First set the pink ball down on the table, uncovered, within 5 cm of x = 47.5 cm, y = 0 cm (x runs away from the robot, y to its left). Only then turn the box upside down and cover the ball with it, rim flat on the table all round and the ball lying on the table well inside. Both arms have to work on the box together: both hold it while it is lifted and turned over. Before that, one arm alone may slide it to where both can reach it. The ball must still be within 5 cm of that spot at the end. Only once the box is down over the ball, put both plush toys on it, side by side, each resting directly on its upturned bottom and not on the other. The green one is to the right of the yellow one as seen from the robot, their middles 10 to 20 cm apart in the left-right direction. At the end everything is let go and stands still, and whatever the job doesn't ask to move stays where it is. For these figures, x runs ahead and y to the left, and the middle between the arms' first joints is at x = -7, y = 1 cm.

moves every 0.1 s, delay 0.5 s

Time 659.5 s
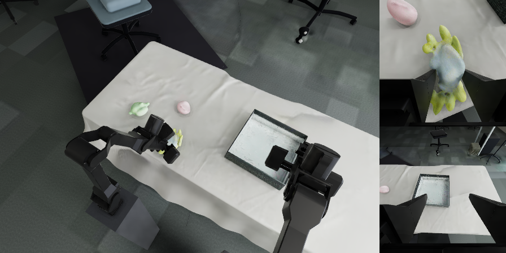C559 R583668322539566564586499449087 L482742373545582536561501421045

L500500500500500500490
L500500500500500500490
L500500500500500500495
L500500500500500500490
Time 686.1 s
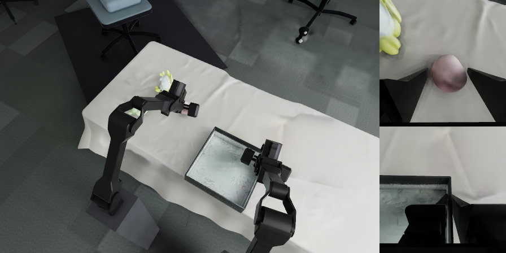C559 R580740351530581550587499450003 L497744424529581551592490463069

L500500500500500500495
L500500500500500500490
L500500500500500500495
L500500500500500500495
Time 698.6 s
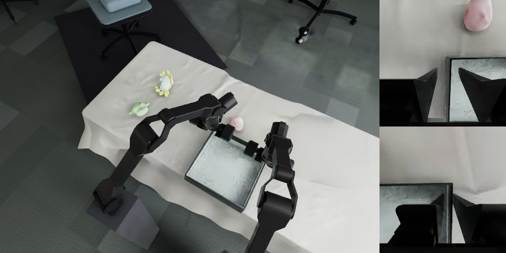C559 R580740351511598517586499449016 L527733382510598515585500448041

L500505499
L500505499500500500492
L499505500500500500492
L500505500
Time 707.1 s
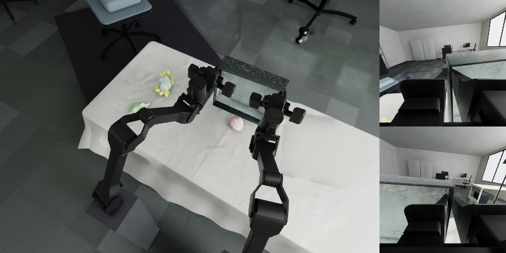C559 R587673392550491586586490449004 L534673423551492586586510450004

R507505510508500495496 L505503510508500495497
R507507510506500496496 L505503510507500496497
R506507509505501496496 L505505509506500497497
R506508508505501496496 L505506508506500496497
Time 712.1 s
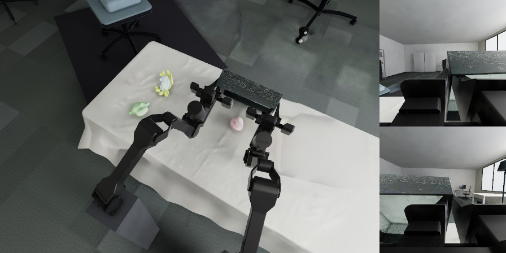C559 R588695394548468582586497449004 L536694425548468582586503450003

R493510490496500503497 L493509490496500502497
R494511490496500503497 L493509490496500502497
R494512491495500502497 L494509490496500503497
R494512491495500502497 L494510491496500503497
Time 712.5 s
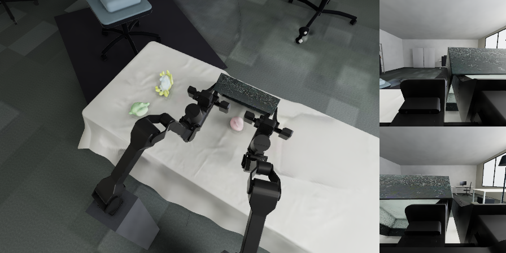C559 R586696390548473583586500450003 L533697421549475583586500449004

R494513492496500502497 L495511492496500502497
R494514492496500503497 L495512492496500502497
R495514492496500503497 L495512492496500502497
R495515492495500503497 L495512492496500502497
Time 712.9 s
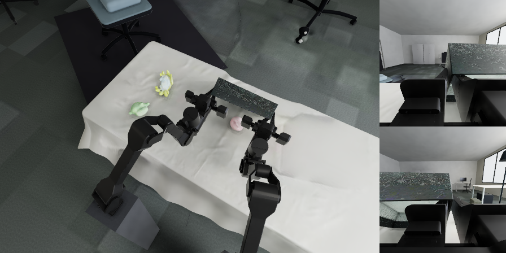C559 R583699386549480584586500450003 L531700416550481584586500449004

R495514492495500502497 L495512492496500502497
R495514493496500502497 L496512492497500502497
R495515493496499502497 L496512492497500502497
R495514493496499502497 L495512493496500502497
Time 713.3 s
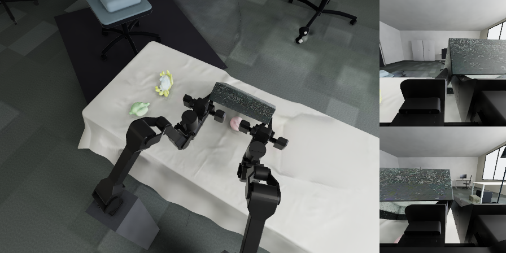C559 R581703382550485585586500449003 L528704413551487585586500449004

R495515493496500502497 L496513493496500502497
R495515493496500502497 L496512493497500502497
R496515493496500503497 L496512493497500502497
R496515493496500503497 L496513493496500502497
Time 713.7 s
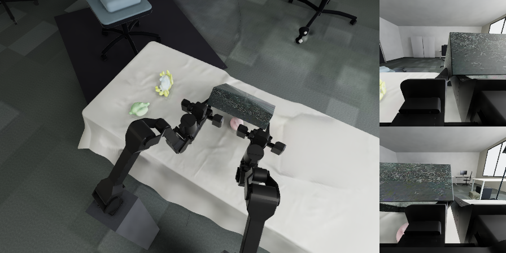C559 R579708379550491586586500449003 L526709410551492586586500449004

R495515494496500503497 L496514494496500502497
R495516494495500502497 L496513494496500502497
R496516494495500502497 L496514494496500502497
R496516495496500502497 L497513494496500502498
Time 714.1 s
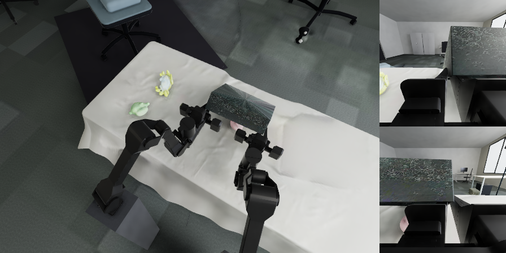C559 R578712376550496586586500450003 L525713407551498586586501449003

R497516495495500503497 L497514495496500503498
R496516495495499503497 L497515495496500503498
R496517494495499503497 L497515494496500503498
R496515495496500502497 L497515494496500502498
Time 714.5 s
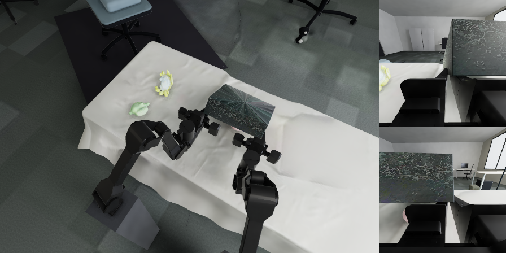C559 R576717373550502586586500450003 L523718404551504586586500449003

R497516495495500502497 L498514495496500502498
R497516495495500503497 L497515495495500503498
R496516496495500503508 L497515495495500503509
R497516496496500503500 L498515495496500502500
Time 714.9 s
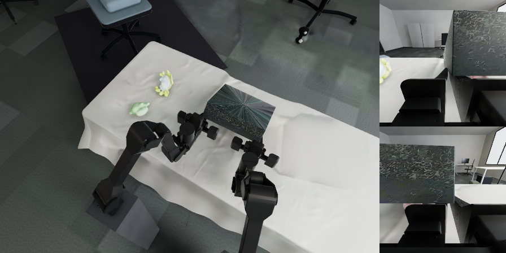C559 R575723371550509586587500450003 L522723402551510586586500449003

R497516496496500502514 L498514496496500502514
R497516496496500503506 L498515496496500503506
R497515497496500503500 L498516496496500503500
R497515497495499503500 L498515496496501502500
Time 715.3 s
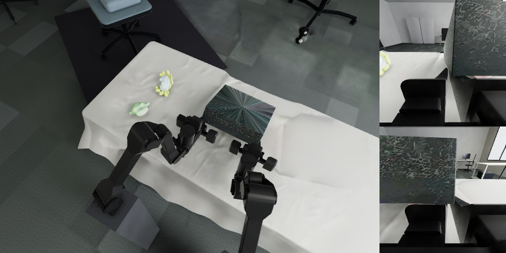C559 R574728369550516585587499450003 L521729400550517585586500449003

R497516497495499502509 L498515496496500502512
R497515497496500502500 L498515496496500503505
R497515497496500503500 L499515496495501503500
R498515497496500503500 L499515496495500503500
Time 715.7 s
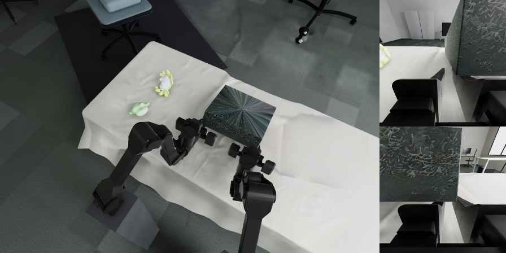C559 R573734367550522584586500449008 L519734398549523584586500450007

R497515497496500503500 L498515496495500503500
R496514496495500503500 L498514496496500503500
R494509493494499504500 L496510492494500503500
R492505490492499505500 L494505489492501504500
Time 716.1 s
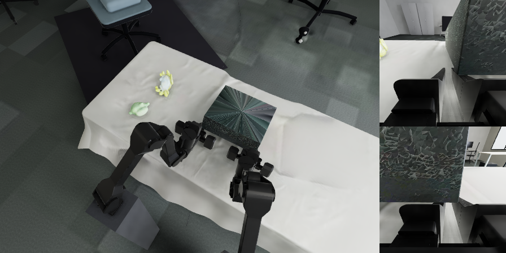C559 R572740366549528583586499450011 L518740397548529583586501449012

R492502488491499505500 L493502487491501505500
R492501489491500505500 L493502487491500506500
R492501488491500505500 L493502486491500506500
R491501488491499506500 L492502487491500506500
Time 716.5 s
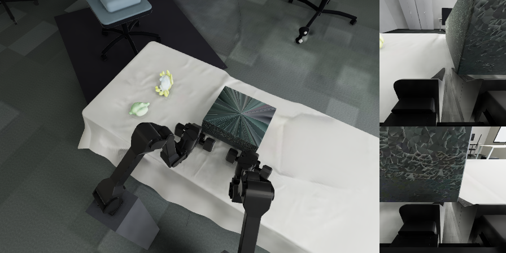C559 R571745364548536580586499449011 L517745395547536581586501450012

R491501488492499506500 L492502487491501505500
R491501489492500505500 L493502487491500505500
R492499489491500505509 L493499487491500505509
R492496490491500505509 L494497488491500505509
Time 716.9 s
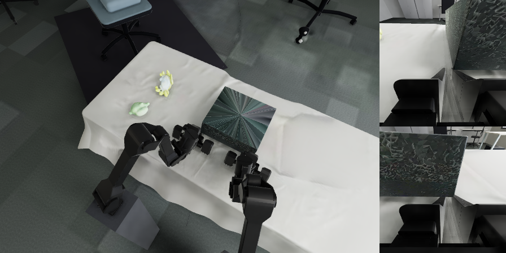C559 R568746359545548575586499450011 L515746390544549575586500449012

R494493492493500505524 L495492491493501505525
R496489494494500504519 L496489493494501504519
R497486497496499503532 L498487495495500503533
R497486498496499502520 L498487496496500502520
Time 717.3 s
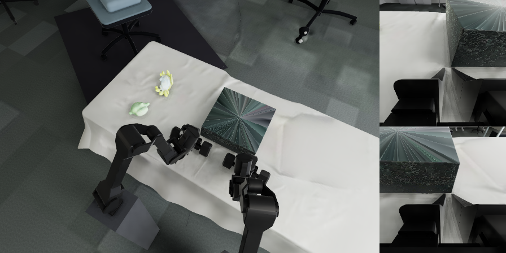C559 R565746354541560569587499450013 L512746385540560569586500449014

R498486498497500502533 L498486498497500502534
R499486498497500502520 L499487498497500502519
R498487498497500502512 L499487498497500502512
R498486500497500502500 L499486499497500501500
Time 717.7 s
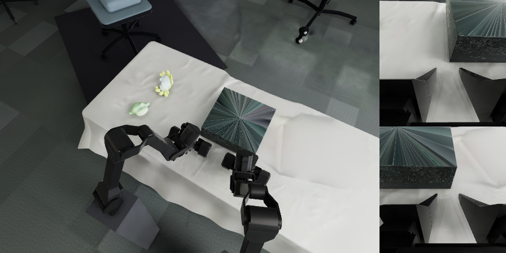C559 R563742351537569563586499450047 L510742382537569562586500449048

R499485500497499502500 L500486499497500502500
R500485500497499502500 L500486499497500502500
R499485500497500502500 L500486499497500502500
R499486500 L499487499497500501500
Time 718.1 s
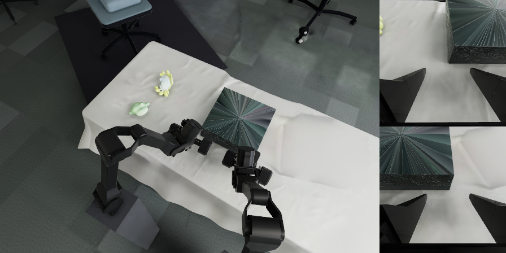C559 R563737350535572559587499450087 L509736381535573559586500449087

R498488500498500501500 L499488499497500501500
R499490499498499502500 L500489499497500501500
R499493500 L500494499
R500498500
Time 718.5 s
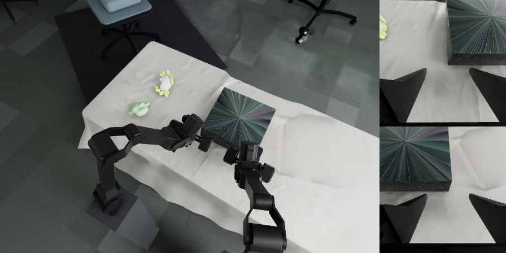C559 R563731350533576556587500450087 L509731381533576556586500449086

hold
hold
hold
L496501503
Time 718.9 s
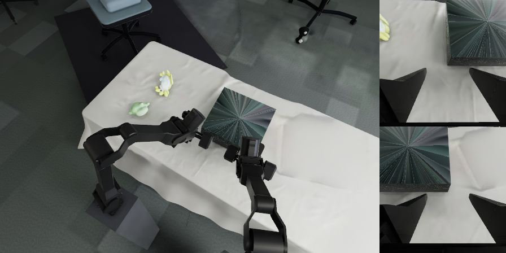C559 R563726350532578554587500450087 L509726381532578554586500449086

L485501514500497500500
L470501527500494500500
L456502536501491501500
L443502541501490501500
L433502542501488500500
L426502540501487500500
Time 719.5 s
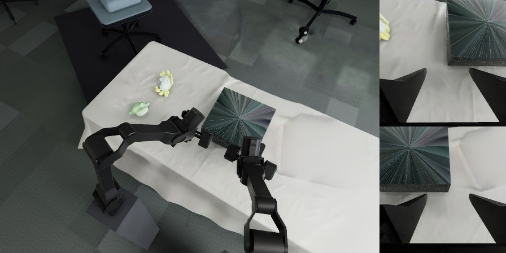C559 R563726350531578554587500450087 L508726382532578553587499450086

L423502533501487500500
L423501526501488500500
L429501518501489500500
L440501511502491501500
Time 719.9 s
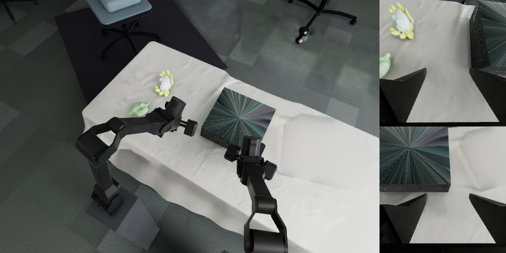C559 R563726350531578554587500450087 L489726396524578558593500462086

L454501506502493501500
L472500503501496500500
L490501500
hold
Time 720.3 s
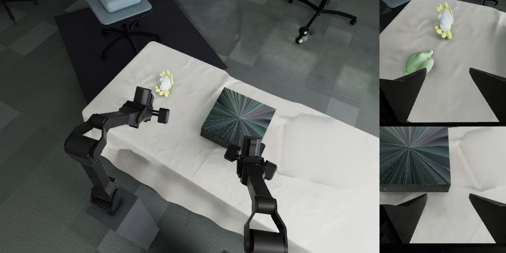C559 R563726350531578554587500450087 L458727407513577562598499479086

hold
hold
hold
hold
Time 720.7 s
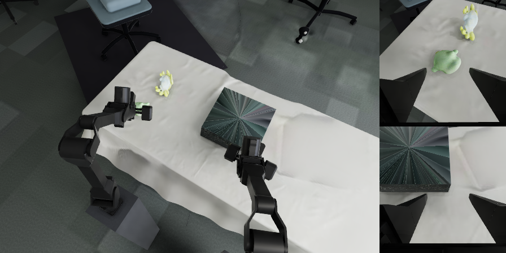C559 R563726350531578554587500450087 L442727409508576564599500488086

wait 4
R502499496 L500504504
R504499491 L501508508
R505500488 L502510510
R505499488 L502510510
R505499488 L502510509
R506499488 L502510509
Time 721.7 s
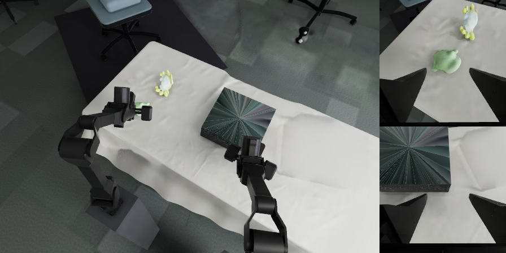C559 R563726350531578554587500450087 L442727409508576564599500488086

R506499488 L502510510
R505499488499500499500 L501510510
R505500488 L501510510
R505499488 L502510509
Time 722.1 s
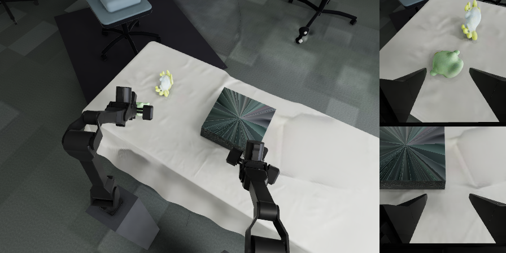C559 R564726346531578554587500450087 L443731412508576564599500488086

R506500487 L502510509
R506499488 L501510510
R503500493 L501509510
R501500498 L501509509
